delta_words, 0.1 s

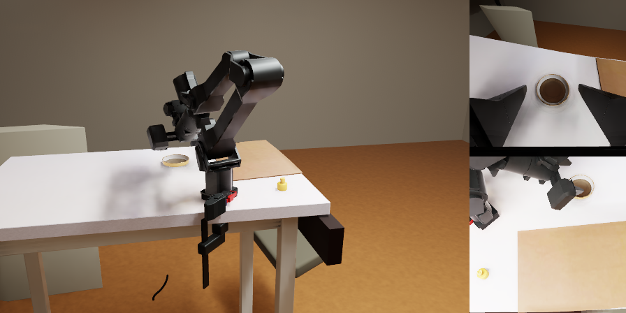R -156 390 1190, -37 66 65, 88 1 48, 86. Camera 447, 0 33 94, 100 0 0

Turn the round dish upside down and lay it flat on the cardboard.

R right 0
